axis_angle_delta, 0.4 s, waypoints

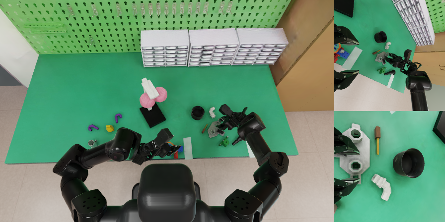R 546 -342 36, 28 42 -86, 83 -56 0, 51. L 338 -43 289, 43 -66 -61, -83 -55 1, 53. Camera 28 -7 1248, 45 0 -89, 0 -100 0

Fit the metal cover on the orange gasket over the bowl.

right position: 0.2 0.4 -0.9; rotation: -0.99 -0.13 0.03 0.5; gripper: 1.5
left position: 0.0 0.0 0.0; rotation: -0.37 0.77 0.52 0.1; gripper: 5.2
